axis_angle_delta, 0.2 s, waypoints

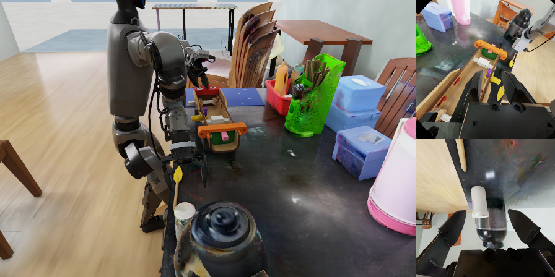R 13 -442 88, -11 -68 -73, 97 -22 6, 74. L 203 -62 182, 1 -90 -44, -96 -13 25, 34. Camera -124 -886 519, 33 78 -54, 92 -39 0

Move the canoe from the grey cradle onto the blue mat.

right position: -1.5 -0.5 0.4; rotation: -0.37 0.91 -0.17 2.8; gripper: 7.4
left position: -0.4 -1.2 -1.3; rotation: 0.82 0.44 -0.37 11.9; gripper: 3.4
